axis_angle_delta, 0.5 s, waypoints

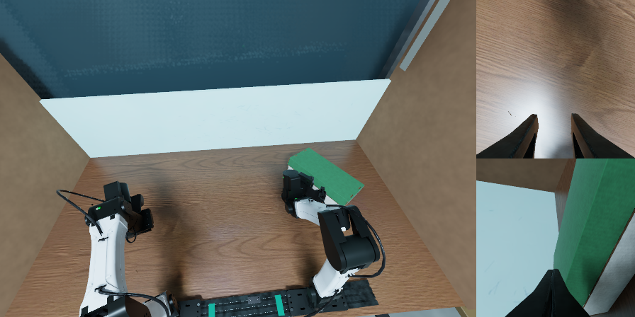R 421 -337 148, 60 -75 -28, -29 13 -95, 0. L 248 333 188, 23 6 -97, 28 -96 0, 28. Camera -45 9 872, 65 -4 -76, -8 -100 -2

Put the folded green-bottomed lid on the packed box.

right position: 1.8 -1.9 1.9; rotation: -0.38 0.81 0.45 24.2
left position: 0.0 0.0 0.0; rotation: 0.23 -0.91 -0.35 0.5; gripper: 2.8
